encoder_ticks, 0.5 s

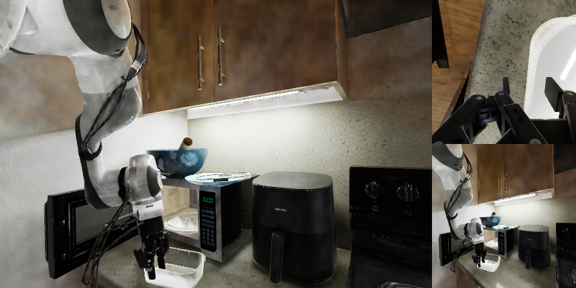R joints 6 24 9 -126 -21 144 122, 521 113 51, -2 -16 -99, 100 2 -3, 45. Camera 6 -293 425, 93 37 0, 37 -93 -2
2113,2315,2145,612,1805,3691,3433,45

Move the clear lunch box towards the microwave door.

2125,2313,2138,604,1783,3707,3460,45
